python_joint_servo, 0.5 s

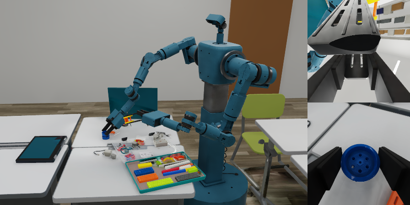R joints -18 101 124 34 -131 23 101, 737 -111 46, 73 10 -67, 14 -99 1, 48. L joints -102 -98 93 -108 -68 61 -115, 578 148 257, 51 -86 6, 85 52 13, 24. Camera 1036 1614 876, -32 -88 -34, -94 34 0
right.servo_j([-0.310, 1.765, 2.161, 0.602, -2.293, 0.403, 1.756])
right.gripper.move(0.048)
left.servo_j([-1.777, -1.711, 1.629, -1.883, -1.186, 1.064, -2.011])
left.gripper.move(0.024)

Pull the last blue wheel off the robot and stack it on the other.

right.servo_j([-0.323, 1.772, 2.151, 0.585, -2.310, 0.402, 1.782])
right.gripper.move(0.060)
left.servo_j([-1.774, -1.710, 1.628, -1.878, -1.187, 1.064, -2.010])
left.gripper.move(0.000)
